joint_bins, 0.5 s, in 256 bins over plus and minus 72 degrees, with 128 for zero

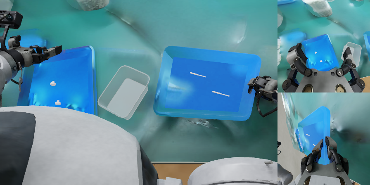R joints -90 -72 118 -92 -26 -6 71, 395 -362 88, 60 47 -65, -20 -70 -69, 6. L joints 90 -84 -93 -126 77 -7 -64, 451 238 240, 79 -14 -60, -16 -99 2, 121. Camera -3 -192 858, 43 19 -88, 7 -98 -17

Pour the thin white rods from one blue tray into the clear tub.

125 134 126 122 134 135 127 0 128 128 128 128 128 128 128 255
